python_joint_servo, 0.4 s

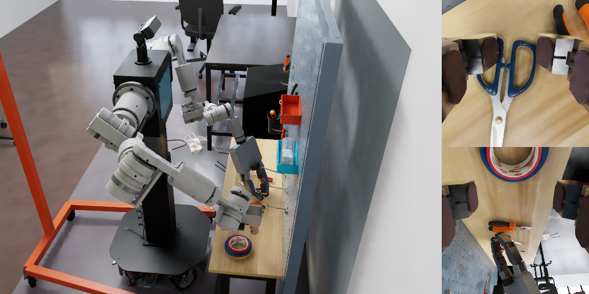R joints -130 -29 -88 94 -26 54 75, 444 -395 122, -2 52 -85, -99 8 8, 101. L joints -110 -110 157 -89 5 93 -36, 528 -64 19, 38 -25 -89, -57 -82 -2, 49. Camera 490 -1623 1359, -8 82 -56, 99 10 0
right.servo_j([-2.271, -0.502, -1.534, 1.648, -0.448, 0.949, 1.313])
right.gripper.move(0.101)
left.servo_j([-1.916, -1.923, 2.746, -1.550, 0.089, 1.618, -0.631])
left.gripper.move(0.049)

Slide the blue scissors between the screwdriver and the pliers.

right.servo_j([-2.278, -0.500, -1.532, 1.647, -0.448, 0.947, 1.307])
left.servo_j([-1.917, -1.941, 2.746, -1.523, 0.105, 1.617, -0.659])
left.gripper.move(0.048)
